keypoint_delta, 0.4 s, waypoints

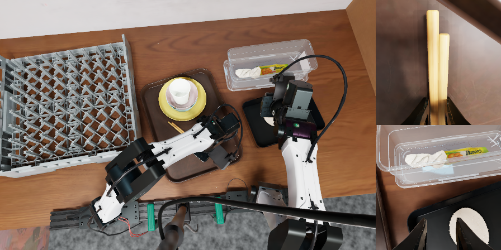R 261 732 320, 1 72 70, 100 1 -2, 25. L 53 888 177, -1 100 -1, -65 -1 -76, 14. Camera 906, -1 96 29, 100 1 0

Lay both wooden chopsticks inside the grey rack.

R500499500497501500506501500 L506480504503499504497499497
